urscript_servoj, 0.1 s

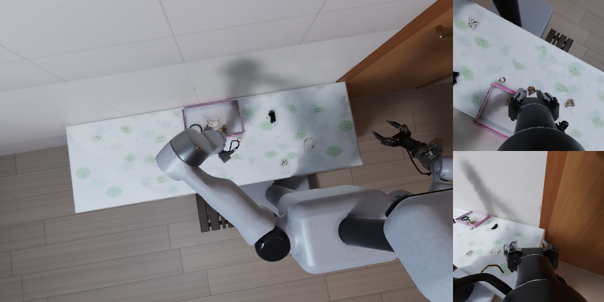R joints -120 58 82 114 31 -20 -51, 288 -438 231, 71 33 -62, 40 -92 -3, 88. L joints 126 55 -33 -109 3 -4 16, 326 326 79, -1 0 -100, -47 88 0, 30. Camera 212 297 1284, 8 -2 -100, -17 -99 0
servoj([-2.0946, 1.0038, 1.4398, 1.9871, 0.5350, -0.3562, -0.8857]) # right
rq_move(0) # right
servoj([2.1949, 0.9673, -0.5843, -1.8973, 0.0501, -0.0666, 0.2735]) # left
rq_move(167) # left

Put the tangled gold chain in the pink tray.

servoj([2.2058, 0.9864, -0.6095, -1.8836, 0.0409, -0.0684, 0.2805]) # left
rq_move(181) # left
